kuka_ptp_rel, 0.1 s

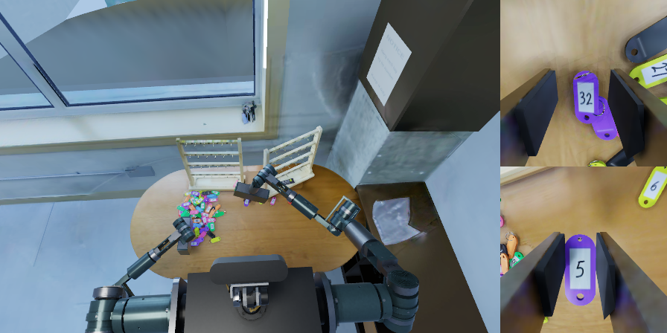R joints -39 97 38 -55 33 79 61, 535 4 111, 20 18 -96, -23 -95 -22, 20. L joints -94 -73 140 -112 -11 103 -141, 359 294 33, 3 6 -100, 100 -4 3, 35. Camera -95 -11 1415, 53 -1 -85, -5 -100 -2

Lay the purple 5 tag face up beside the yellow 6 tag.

R: PTP_REL {A1 1.32, A2 1.85, A3 -3.08, A4 5.36, A5 0.39, A6 -3.14, A7 0.37}
R: GRIP(14.1)
L: GRIP(35.1)
